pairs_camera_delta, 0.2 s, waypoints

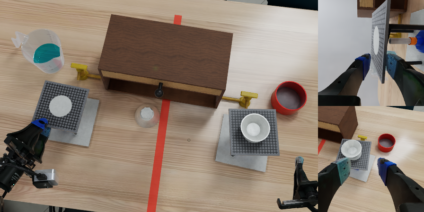R 263 91 653, -9 -66 75, 99 -9 4, 36. L -246 39 821, 51 -76 40, -2 45 89, 21. Camera 899, 0 -31 -95

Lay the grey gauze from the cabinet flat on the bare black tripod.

R: position x=+0 y=+0 z=+0 rotation rx=+0.0 ry=-0.1 rz=+0.0 grip=+1 | L: position x=-20 y=+28 z=-12 rotation rx=-1.0 ry=-1.0 rz=-0.5 grip=+1
